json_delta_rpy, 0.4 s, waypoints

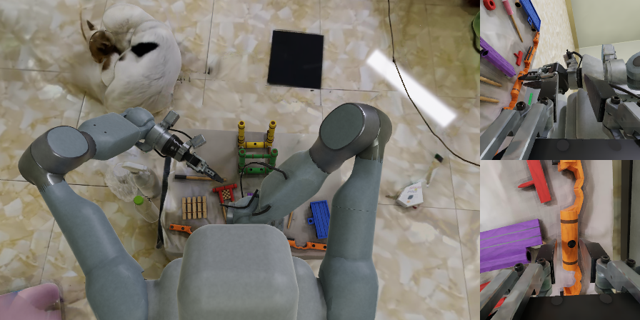R 210 -39 28, 0 -1 -100, -99 14 0, 27. L 348 48 188, -54 -81 -20, -24 -8 97, 29. Camera -4 -2 1285, 35 -1 -94, -1 -100 0

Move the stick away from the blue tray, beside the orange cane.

{"right": {"position": {"x": 22.6, "y": -30.0, "z": 18.7}, "rotation": {"roll": 2.9, "pitch": -3.0, "yaw": -20.4}}, "left": {"position": {"x": 0.2, "y": -0.5, "z": -0.3}, "rotation": {"roll": 0.1, "pitch": 0.1, "yaw": 0.0}, "grip": 0.30}}
